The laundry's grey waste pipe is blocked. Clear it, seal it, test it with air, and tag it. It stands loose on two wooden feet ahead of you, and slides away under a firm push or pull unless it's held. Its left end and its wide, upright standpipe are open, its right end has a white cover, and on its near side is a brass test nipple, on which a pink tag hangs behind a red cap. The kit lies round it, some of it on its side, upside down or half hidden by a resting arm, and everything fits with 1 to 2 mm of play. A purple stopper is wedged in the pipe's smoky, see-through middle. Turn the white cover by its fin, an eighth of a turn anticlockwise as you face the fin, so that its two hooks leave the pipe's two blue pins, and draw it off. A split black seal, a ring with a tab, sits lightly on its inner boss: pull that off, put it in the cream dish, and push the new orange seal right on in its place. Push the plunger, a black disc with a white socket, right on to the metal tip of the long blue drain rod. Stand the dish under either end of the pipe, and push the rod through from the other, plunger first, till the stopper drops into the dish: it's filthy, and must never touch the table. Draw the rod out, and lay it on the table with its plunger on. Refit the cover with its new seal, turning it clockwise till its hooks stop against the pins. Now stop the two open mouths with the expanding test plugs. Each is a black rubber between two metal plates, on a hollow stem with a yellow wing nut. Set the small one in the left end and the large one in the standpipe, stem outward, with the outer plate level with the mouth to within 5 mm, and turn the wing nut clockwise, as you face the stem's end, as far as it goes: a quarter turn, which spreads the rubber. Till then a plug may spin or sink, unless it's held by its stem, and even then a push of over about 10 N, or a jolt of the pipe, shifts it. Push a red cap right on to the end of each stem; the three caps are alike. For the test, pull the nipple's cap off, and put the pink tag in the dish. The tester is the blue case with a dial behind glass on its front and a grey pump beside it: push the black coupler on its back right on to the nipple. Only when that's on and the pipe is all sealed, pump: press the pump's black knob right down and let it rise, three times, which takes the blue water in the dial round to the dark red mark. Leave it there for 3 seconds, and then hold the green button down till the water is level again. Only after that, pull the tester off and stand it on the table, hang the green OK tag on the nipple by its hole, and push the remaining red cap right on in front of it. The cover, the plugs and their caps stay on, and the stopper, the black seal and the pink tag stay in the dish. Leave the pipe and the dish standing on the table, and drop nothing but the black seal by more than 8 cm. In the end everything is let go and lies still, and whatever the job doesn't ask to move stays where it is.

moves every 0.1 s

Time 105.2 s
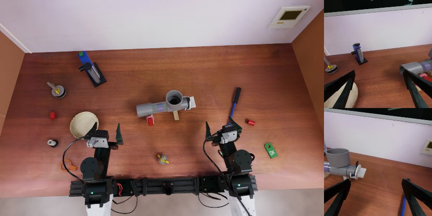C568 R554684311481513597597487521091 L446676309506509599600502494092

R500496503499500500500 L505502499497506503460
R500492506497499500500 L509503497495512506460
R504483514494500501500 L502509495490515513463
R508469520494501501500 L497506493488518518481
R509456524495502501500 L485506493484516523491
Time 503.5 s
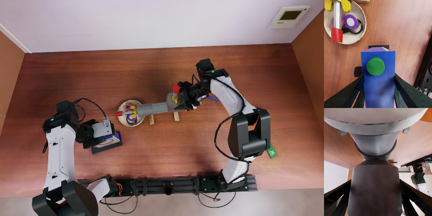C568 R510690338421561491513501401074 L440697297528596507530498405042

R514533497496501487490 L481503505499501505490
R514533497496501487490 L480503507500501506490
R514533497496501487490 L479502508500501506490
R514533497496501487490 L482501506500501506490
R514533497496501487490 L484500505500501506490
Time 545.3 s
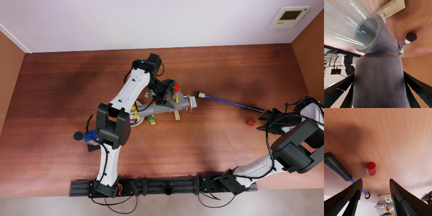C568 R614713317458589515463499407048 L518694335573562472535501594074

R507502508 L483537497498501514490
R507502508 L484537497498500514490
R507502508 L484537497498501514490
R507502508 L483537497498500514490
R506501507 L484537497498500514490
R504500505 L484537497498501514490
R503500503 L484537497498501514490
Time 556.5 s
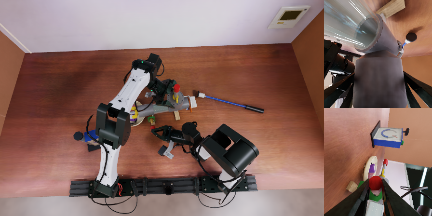C568 R489710307408525530473404498021 L518694335573562472535501594074

R497499509 L484537497498501514490
R498499508 L484537497498501514490
R498499508 L484537497498500514490
R498498509 L484537497498500514490
R499498509 L483537497498500514490
R499498509 L483537497498500514490
R499498509 L484537497498501514490
R499498509 L483537497498501514490
R498498509 L484537497498500514490
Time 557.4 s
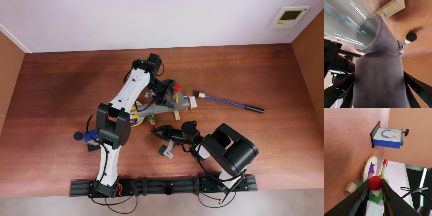C568 R488710308408525529473404497021 L518694335573562472535501594074

R498499507 L484537497498501514490
R499500504 L483537497498501514490
R500500503 L484537497498501514490
R500500503 L484537497498500514490
R500500503 L484537497498501514490
R500499503 L483537497498501514490
R500500503 L484537497498500514490
R500499503 L484537497498501514490
R500499503 L483537497498500514490
R500499503 L484537497498501514490
R499499503 L484537497498501514490
R499499503 L484537497498500514490
R499499503 L484537497498501514490
R499499503 L484537497498501514490
R499499503 L484537497498500514490
L484537497498501514490
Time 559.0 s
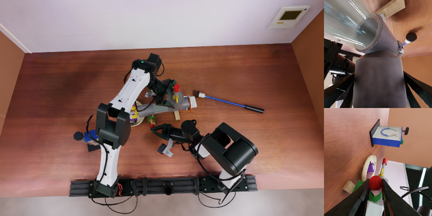C568 R488709309408524529473404496021 L518694335573562472535501594074

L484537497498501514490
L484537497498501514490
L484537497498500514490
L484537497498500514490
R500500501 L483537497498500514490
R500500502 L484537497498501514490
R501501504 L484537497498501514490
R501501505 L484537497498500514490
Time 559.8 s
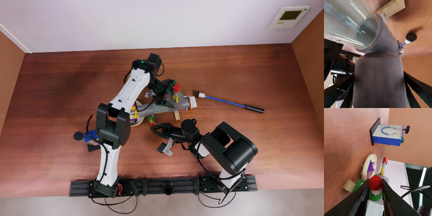C568 R488710310408525530473404497021 L518694335573562472535501594074

R500500503 L484537497498500514490
L484537497498501514490
L484537497498501514490
L484537497498501514490
L484537497498500514490
L484537497498500514490
L483537497498500514490
L484537497498501514490
L483537497498501514490
L484537497498500514490
L484537497498501514490
R499500501 L483537497498500514490
R499500503 L484537497498501514490
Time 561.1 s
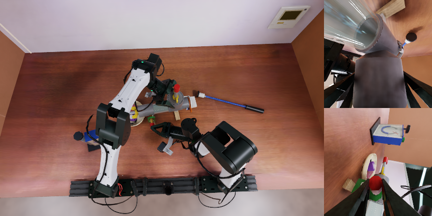C568 R488709311408524530473404496021 L518694335573562472535501594074

R499500505 L484537497498501514490
R499501507 L484537497498500514490
R499502509 L484537497498500514490
R499501511500501500490 L484537497498501514490
R499500512500502500490 L483537497498501514490
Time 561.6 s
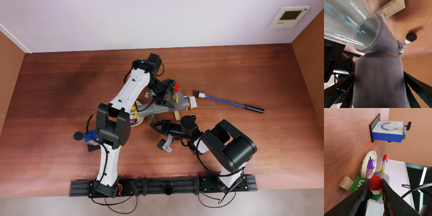C568 R488709314408525530473404497021 L518694335573562472535501594074

R499500509 L484537497498501514490
R500500510501503500490 L484537497498500514490
R501500510501504500490 L484537497498501514490
R502499512502505499490 L483537497498500514490
R502499512502505499490 L484537497498500514490
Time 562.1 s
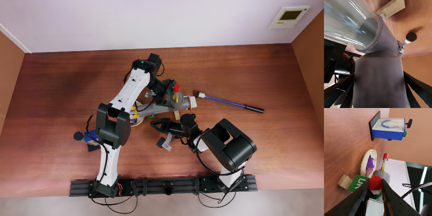C568 R487709316408525531473404497021 L518694335573562472535501594074

R503498513502505500490 L483537497498501514490
R503497515502506500490 L483537497498501514490
R503497515502506500490 L484537497498501514490
R503497515502506500490 L484537497498501514490
R503497515502506500490 L484537497498501514490
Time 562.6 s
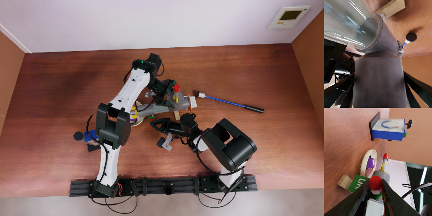C568 R487709316408525530473404497021 L518694335573562472535501594074

R503497515502506500490 L484537497498501514490
R503497515502507500490 L484537497498500514490
R503497515502507500490 L484537497498501514490
R503497515502507500490 L483537497498500514490
R503497515502507500490 L484537497498501514490
R503497515502507500490 L484537497498501514490
R503497515502507500490 L484537497498501514490
R503497515502507500490 L484537497498501514490
R502500506501503500490 L486522496499500510490
R501503498499500499490 L489508495501500507490
R501501498500500500522 L494499496501500504490
R501499499500500500522 L497490497502500500490
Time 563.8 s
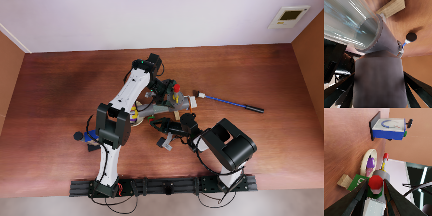C568 R488709317408525531473404497035 L518694335573562472535501594074

R505499496500499500514 L499489499503500500518
R508497492500497500500 L500488500504501499518
R515496488500496500500 L495492502503501500513
R521493482500495501500 L491496505
R516494479500494501500 L491496505
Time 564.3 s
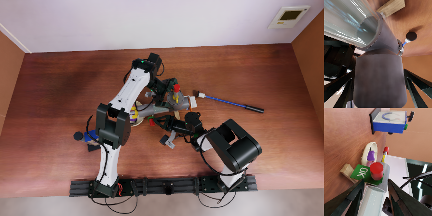C568 R493708319410525535473404497042 L518693335573562471536501593091

R511497480499494500500 L488493506
R507499482499495500500 L484490507
R507500483498496500500 L483489510
R505500483498495500500 L484491510502500500500
R503500483499495500500 L486494508
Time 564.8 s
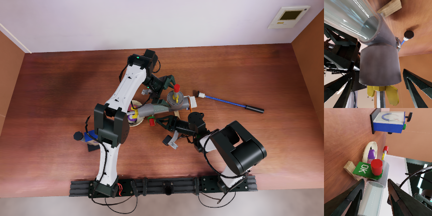C568 R495707319410525535472404497042 L514689336573562471536501593091

R502500483499495500500 L488496507
R501501483499495500500 L488495507
R501500483499495501500 L490496506
R501501483498495501500 L490496506
R501501483498495500500 L489497505501500501500
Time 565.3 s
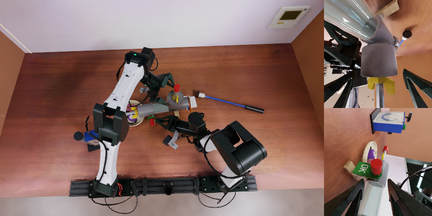C568 R496707319410525535472404497042 L512687337573562471536501593091

R501501483498495500500 L490498505
R501501483498495500500 L491499505
R501500483498495501500 L492501504
R501500483498495501500 L493501503
R501501483498495500500 L493501503
R501501483498495500500 L493501503
R501500483498495501500 L493501503
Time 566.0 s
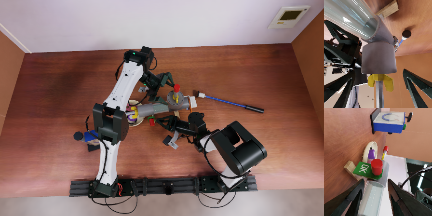C568 R496707318410525535472404497042 L512686337573562471536501593091

R501500483499495501500 L493501503
R501500483498495501500 L494501503
R501501483498495500500 L495501502
R501501483498495500500 L495502502
R501500484498495501500 L495502502
R501500484499495501500 L495502502
R501500483498495501500 L495502502
R501500484498495500500 L495502502
R501501484498495500500 L495502502
R501500484499495501500 L495502502
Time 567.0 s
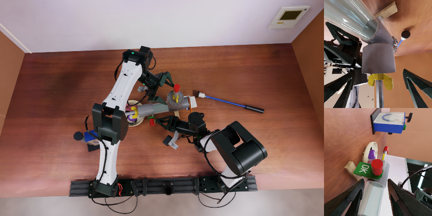C568 R496708318410525535472404497042 L511686338573562471536501593091

R501500484499495501500 L497501501
R501500484499495501500 L498501501
R501501484498495500500 L498501501
R501501484498495500500 L498501501
R501501484498495501500 L498501500
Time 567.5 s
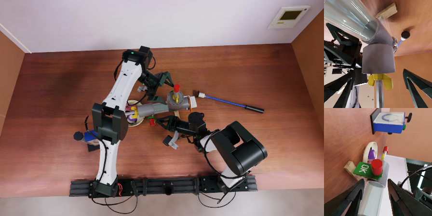C568 R496707318410525535472404497042 L510686338573562471536501593091

R501500484499495501500 L498501501
R501500484499495501500 L498501500
R501501484498495500500 L498501500
R501501484498495500500 L498501500
R501501484498495500500 L498501500
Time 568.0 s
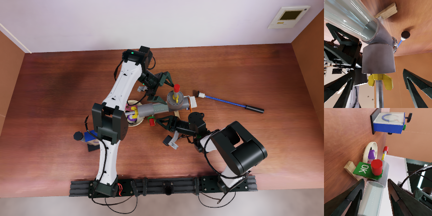C568 R496707318410525535472404497042 L510686338573562471536501593091

R501500484499495501500 L498501500
R501500484499495501500
R501500484499495501500
R501501484498495500500
R501501484498495500500
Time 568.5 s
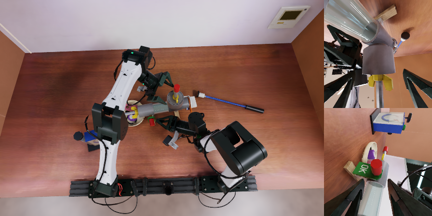C568 R496707318410525535472404497042 L510687338572563471536501593091

R501500484499495501500
R501500484499495501500
R501500484499495501500
R501501484498495500500
R501501484498496500500
R501501484498496500500
R501501484498495500500
R501501484498496500500
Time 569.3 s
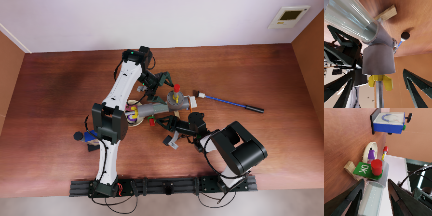C568 R496707318410525535472404497042 L510687338572563472536501593091

R501500484499496501500
R501500484499495501500
R501500484499496500500
R501501484498496500500
R501501484498496500500
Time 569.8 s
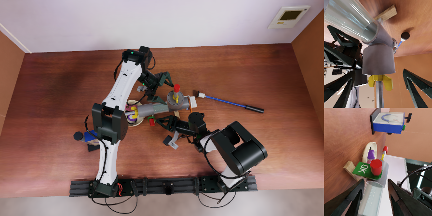C568 R496707318410525535473404497042 L510687338572563472536501593091

R501501485498496500500
R501501485498496500500
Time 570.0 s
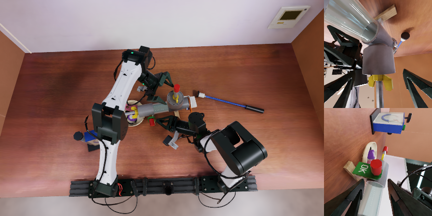C568 R496707318410525535473404497042 L510687338572563472536501593091

done
